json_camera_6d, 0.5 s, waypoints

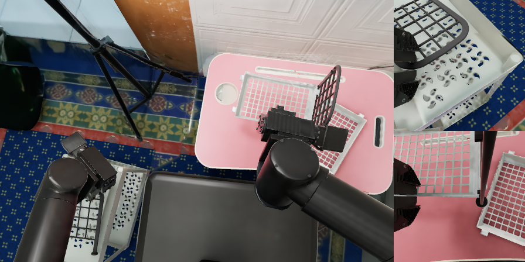R 203 -20 734, 15 -8 99, -21 97 11, 2. L -307 187 830, -29 42 86, 68 -54 50, 13. Camera 867, -8 -18 -98
{"right": {"position": [0.203, -0.020, 0.734], "rotation": [0.967, 0.220, -0.126, -0.207, 0.973, 0.106], "gripper": 0.002}, "left": {"position": [-0.307, 0.187, 0.830], "rotation": [-0.672, -0.729, 0.132, 0.681, -0.537, 0.498], "gripper": 0.013}}

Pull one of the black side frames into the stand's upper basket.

{"right": {"position": [0.203, -0.020, 0.734], "rotation": [0.967, 0.219, -0.128, -0.206, 0.973, 0.105], "gripper": 0.000}, "left": {"position": [-0.307, 0.188, 0.833], "rotation": [-0.668, -0.732, 0.135, 0.683, -0.531, 0.502], "gripper": 0.000}}
